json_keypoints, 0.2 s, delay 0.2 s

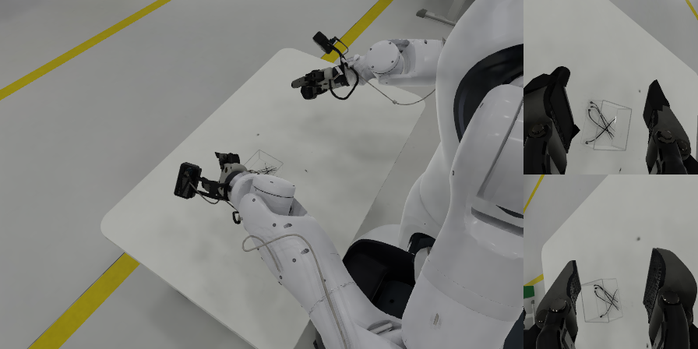R 462 -143 172, 81 32 -49, -17 -67 -72, 55. L 464 226 180, 81 -30 -50, 18 -69 70, 55. Camera 93 562 824, 34 -48 -81, -81 -58 0
{"right": {"points": [364.6, -181.7, 230.5, 468.2, -117.8, 199.1, 455.8, -168.4, 145.0]}, "left": {"points": [366.1, 261.7, 239.5, 470.5, 200.1, 206.1, 457.3, 251.7, 153.5]}}

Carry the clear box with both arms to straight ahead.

{"right": {"points": [368.1, -143.2, 231.4, 462.1, -79.0, 182.6, 454.6, -126.4, 144.3]}, "left": {"points": [369.7, 235.3, 238.1, 464.6, 173.5, 187.8, 456.4, 222.0, 150.5]}}
